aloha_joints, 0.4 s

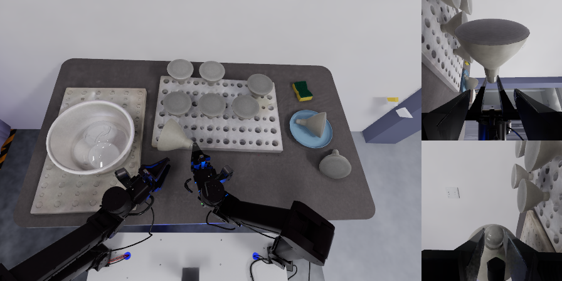R joints 59 93 39 57 43 87, 322 -6 214, 96 27 0, 0 0 -100, 23. L joints -38 58 16 43 5 -89, 261 82 214, 73 -68 0, -1 0 100, 58. Camera 2 -2 925, 44 -7 -90, -2 -100 7
[-0.657, 1.012, 0.276, 0.752, 0.086, -1.562, 0.63, 1.030, 1.631, 0.676, 0.994, 0.746, 1.523, 0.25]

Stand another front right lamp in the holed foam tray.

[-0.670, 1.203, 0.369, 0.846, 0.067, -1.562, 0.64, 1.030, 1.631, 0.673, 0.994, 0.747, 1.524, 0.00]
